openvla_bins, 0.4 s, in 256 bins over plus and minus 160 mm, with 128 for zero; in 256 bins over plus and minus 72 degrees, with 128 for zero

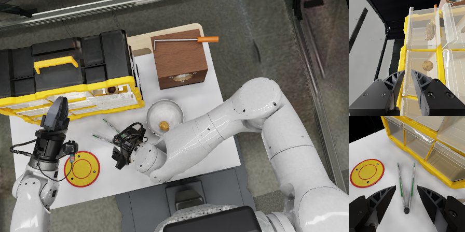R -177 92 961, -52 -16 84, 52 -84 17, 55. L -308 -41 765, 29 -96 -4, 6 -2 100, 26. Camera 1025, 0 -20 -98

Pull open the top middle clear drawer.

128 128 128 128 128 128 176 128 125 128 128 128 128 0
